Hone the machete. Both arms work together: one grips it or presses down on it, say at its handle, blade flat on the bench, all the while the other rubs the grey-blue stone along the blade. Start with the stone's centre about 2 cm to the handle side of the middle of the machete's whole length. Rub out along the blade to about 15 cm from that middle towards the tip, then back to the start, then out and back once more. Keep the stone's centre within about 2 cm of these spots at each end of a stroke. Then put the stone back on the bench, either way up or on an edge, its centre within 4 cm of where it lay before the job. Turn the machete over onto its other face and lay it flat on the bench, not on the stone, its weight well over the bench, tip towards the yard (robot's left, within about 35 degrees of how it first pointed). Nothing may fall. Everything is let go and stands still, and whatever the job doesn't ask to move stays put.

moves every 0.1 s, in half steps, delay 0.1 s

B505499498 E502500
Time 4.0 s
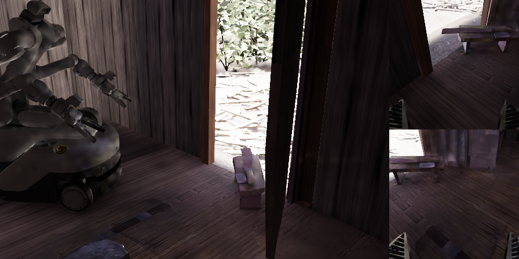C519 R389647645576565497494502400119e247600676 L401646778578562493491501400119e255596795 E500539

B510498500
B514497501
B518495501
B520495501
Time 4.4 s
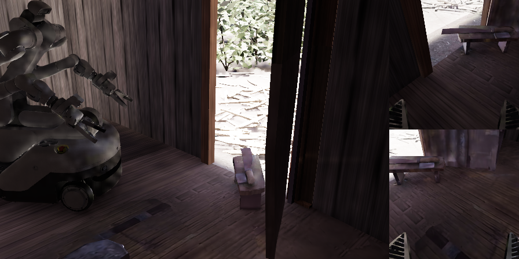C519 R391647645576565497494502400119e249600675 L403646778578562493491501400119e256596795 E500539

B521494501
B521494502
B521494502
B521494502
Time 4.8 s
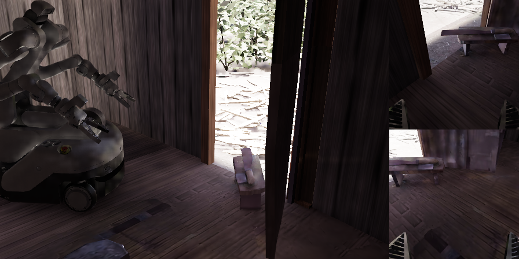C519 R395647644576565497494502400119e253600674 L407646777578562493491501400119e261596793 E500539

B521494502
B521494502
B521494502
B521494502
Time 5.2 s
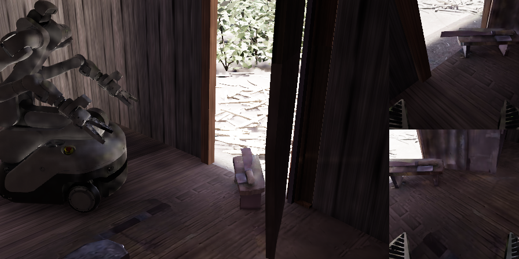C519 R400647643576565497494502400119e258600672 L412646776578562494491501400119e265596792 E500539

B521494502
B521494502
B521494502
B521494502
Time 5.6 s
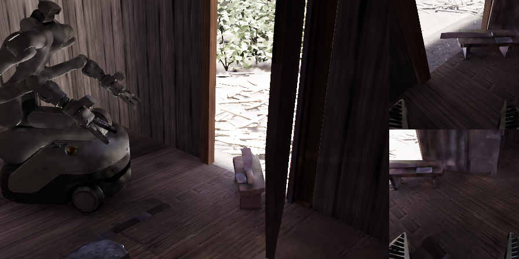C519 R405647642576565497495502400119e263600671 L416646775578562494491501400119e269596790 E500539

B521494502
B521493502
B521493502
B520493502
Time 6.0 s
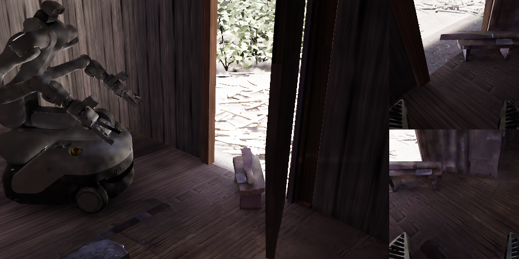C519 R410647640576565498495502400119e267600669 L421646773578562494492501400119e274596788 E500539

B520494502
B520494502
B521494502
B521494502
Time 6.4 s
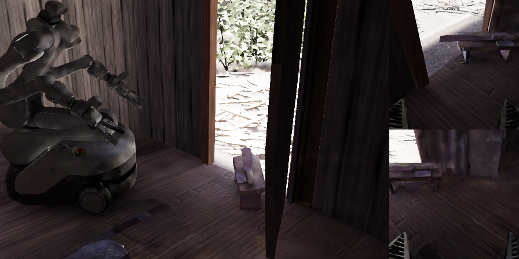C519 R415647639576565498495502400119e272600667 L425646772578562494492501400119e278596787 E500539

B521494502
B521494502
B521494502
B521494502
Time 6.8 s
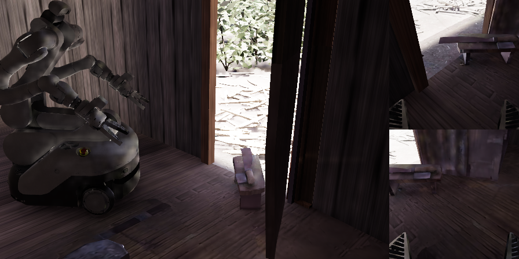C519 R419647638576565498496502400119e277600666 L429646771578562495492501400119e283596785 E500539

B521494502
B521494502
B521494502
B521494502
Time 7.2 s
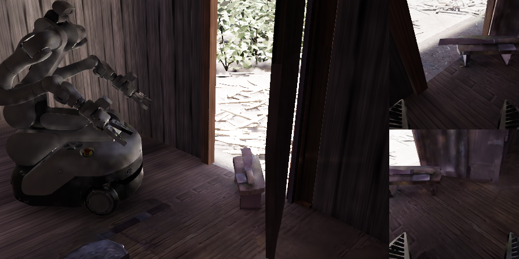C519 R424647637576565498496502400119e282600664 L434646770578562495493501400119e287596783 E500539

B521494502
B521494502
B521494502
B521494502
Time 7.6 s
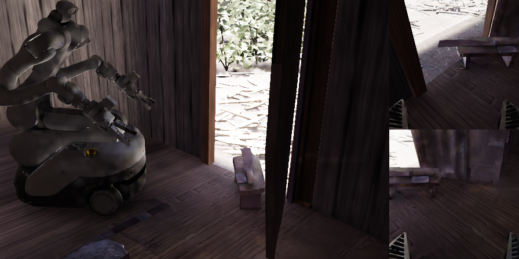C519 R429647636576565499496502400119e287600663 L438646769578562495493501400119e291596782 E500539

B521494502
B521494502
B521494502
B521494502
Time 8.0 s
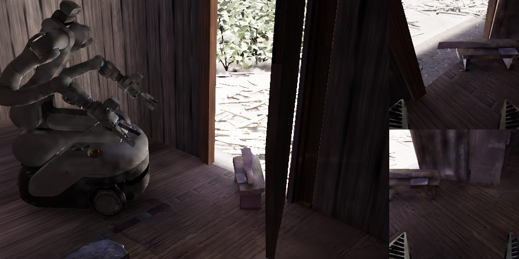C519 R434647635576565499497502400119e291600661 L443646768578562495493501400119e296596780 E500539

B520493502
B520493502
B520493502
B521494502
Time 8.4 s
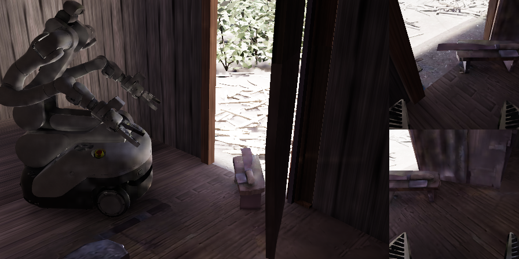C519 R439647634576565499497502400119e296600660 L447646767578562496494501400119e300596779 E500539

B521494502
B521494502
B521494502
B521494502
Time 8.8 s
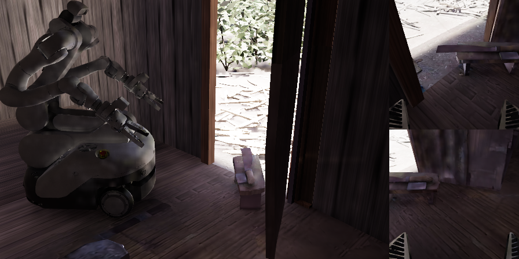C519 R444647632576565499497502400119e301600658 L452646766578562496494501400119e305596777 E500539

B521494502
B521494502
B521494502
B521494502
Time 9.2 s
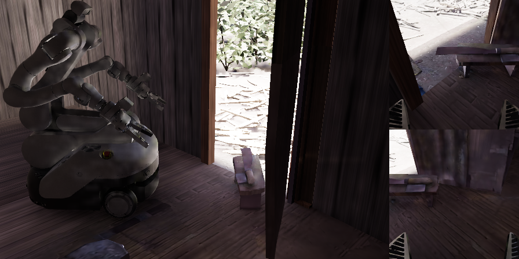C519 R449647631576565500498502400119e306600657 L456646765578562496494501400119e309596776 E500539

B521494502
B521494502
B521494502
B521494502
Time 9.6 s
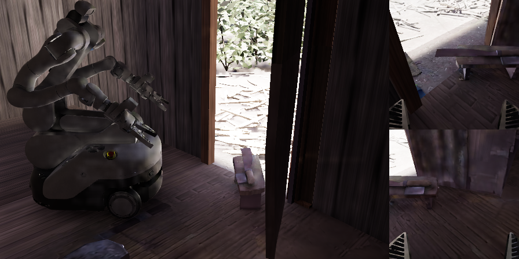C519 R454647631576565500498502400119e311600655 L461646764578562496495501400119e314596774 E500539

B521494502
B521494502
B520494502
B520494502
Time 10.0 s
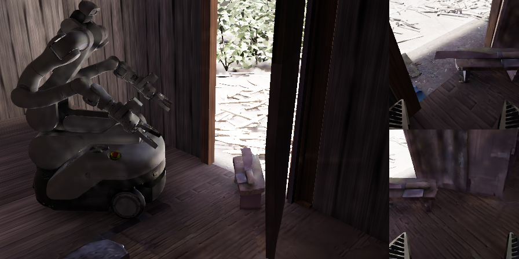C519 R459647630576565500498502400119e316600654 L465646763578562497495501400119e318596773 E500539

B520494502
B521494502
B521494502
B521493502
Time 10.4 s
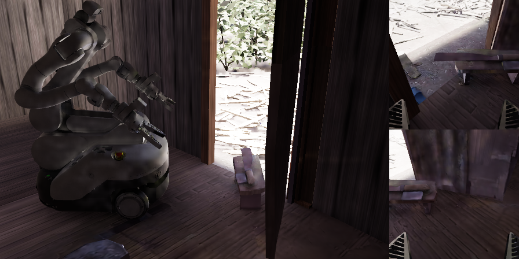C519 R463647629576565500499502400119e320600652 L470646762578562497495501400119e322596772 E500539

B521493502
B521493502
B521494502
B521494502
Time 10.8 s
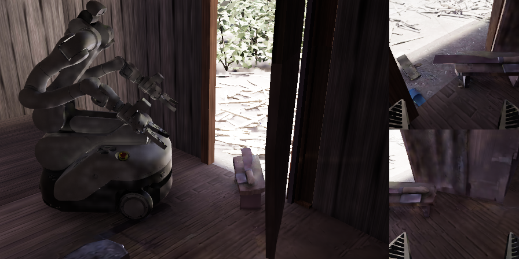C519 R468647627576565501499502400119e325600651 L474646761578562497496501400119e327596770 E500539

B521494502
B521494502
B521494502
B521494502
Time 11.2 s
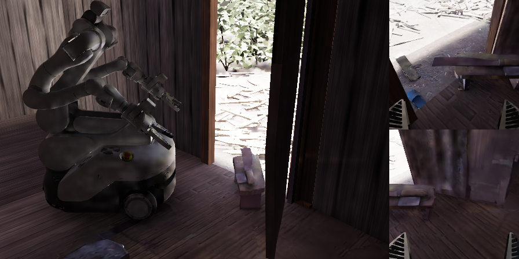C519 R473647627576565501499502400119e330600649 L479646760578562498496501400119e331596769 E500539

B521494502
B521494502
B520494502
B520494502
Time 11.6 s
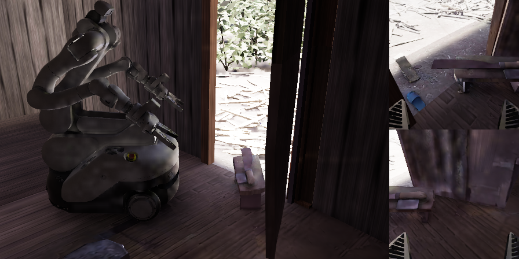C519 R478647626576565501500502400119e335600648 L483646759578562498496501400119e336596767 E500539

B520494502
B521494502
B521494502
B521494502
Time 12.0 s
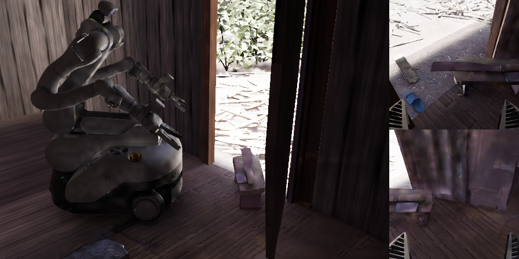C519 R483647625576565501500502400119e340600646 L487646758578562498497501400119e340596766 E500539

B521494502
B521494502
B521494502
B521493502
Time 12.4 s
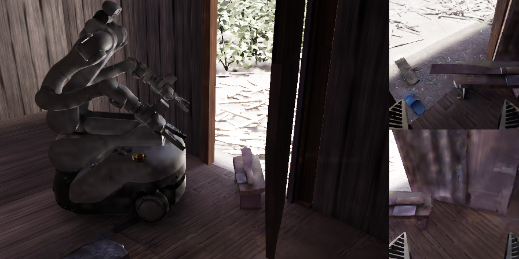C519 R488647624576565502500502400119e345600645 L492646757578562498497501400119e345596764 E500539

B521493502
B521493502
B521494502
B521494502
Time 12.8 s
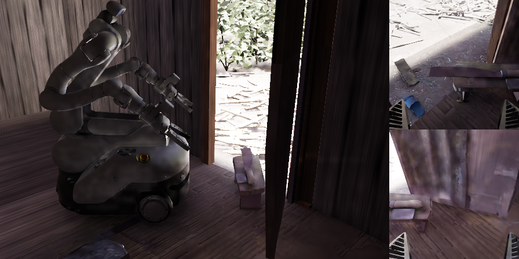C519 R493647623576565502501502400119e349600644 L497646756578562499497501400119e349596763 E500539

B520494502
B520494502
B520494502
B521494502
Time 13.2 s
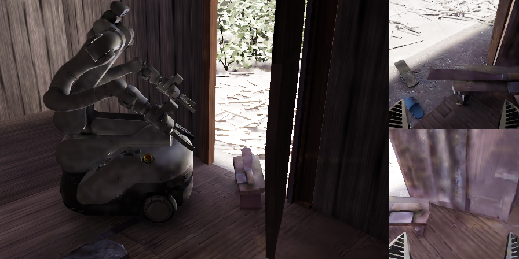C519 R498647622576565502501502400119e354600642 L501646756578562499498501400119e354596762 E500539

B521494502
B521494502
B521494502
B521494502
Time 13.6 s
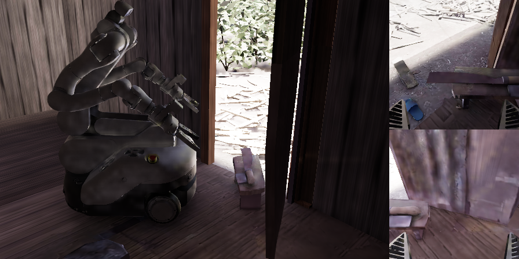C519 R503647621576565502501502400119e359600641 L505646755578562499498501400119e358596760 E500539

B521494502
B521494502
B521494502
B521494502
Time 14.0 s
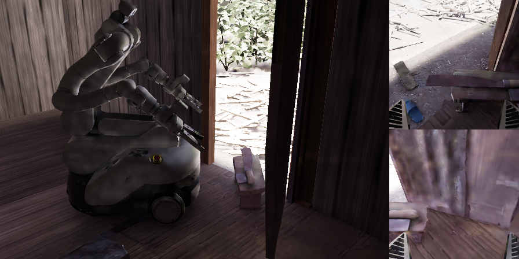C519 R508647621576565503502502400119e364600640 L510646754578562499498501400119e362596759 E500539

B521493502
B520493502
B520493502
B520494502
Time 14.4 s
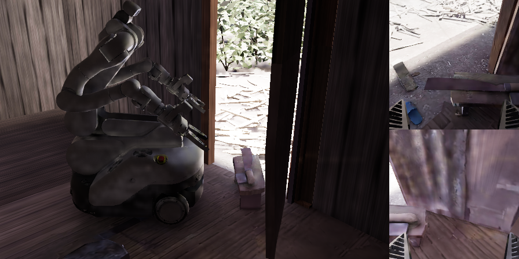C519 R513647620576565503502502400119e369600638 L514646753578562500499501400119e367596758 E500539

B521494502
B521494502
B521494502
B521494502
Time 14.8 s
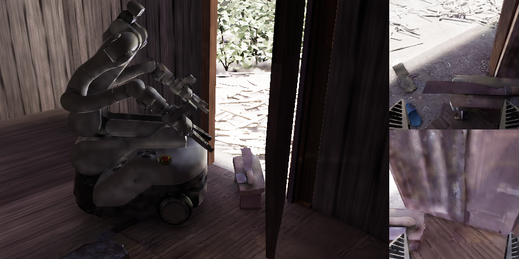C519 R518647619576565503502502400119e374600637 L519646752578562500499501400119e371596757 E500539

B521494502
B521494502
B521494502
B521494502
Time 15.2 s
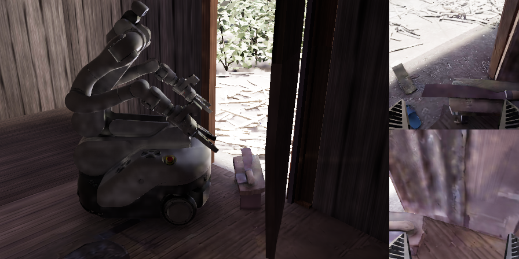C519 R523647618576565503503502400119e379600636 L523646752578562500499501400119e376596755 E500539

B521494502
B520494502
B520494502
B520494502
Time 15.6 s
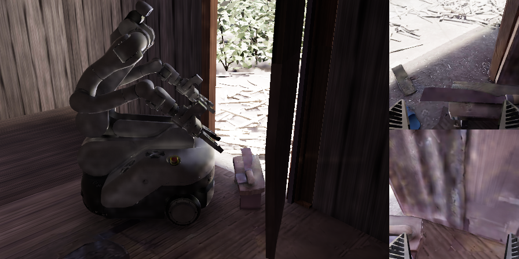C519 R528647617576565504503502400119e384600635 L528646751578562500500501400119e380596754 E500539

B521493502
B516494502
B511496502
B507497501
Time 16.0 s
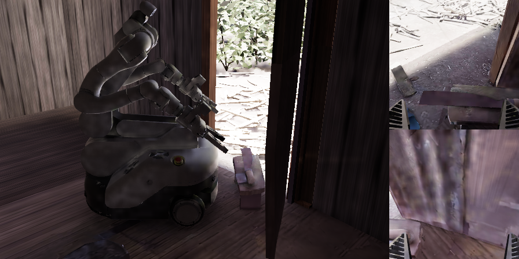C519 R532647617576565504503502400119e388600634 L532646750578562501500501400119e384596753 E500539

hold
hold
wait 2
R506508506498494502495 L504510492502506502500
R510518514496490502495 L508518484506512504500
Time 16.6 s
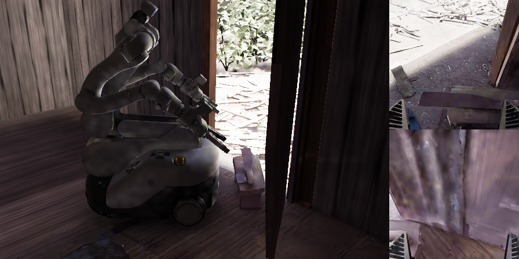C519 R534648617576565504504502400118e389600633 L533646750578562500499501400119e386596753 E500539

R512522514496486502500 L508522482508514506500
R514520516496486502500 L510522480508514506500
R516518514496488502500 L510522482508512506500
R514520518496486502494 L510522482508512506491
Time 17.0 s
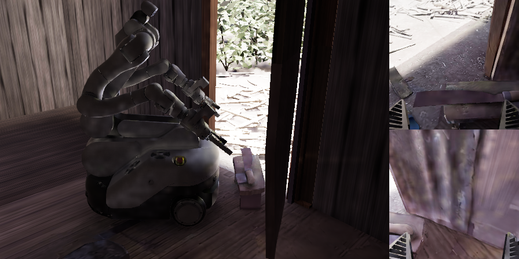C519 R536652619574566509513500401114e392603627 L535650746576565496490506401119e391599760 E500539

R514522518496486504494 L510522484508514506491
R516522516494486502500 L510524484508514506500
R514522516494486502500 L510524482508514506500
R514520516496486502500 L510522484506514506500
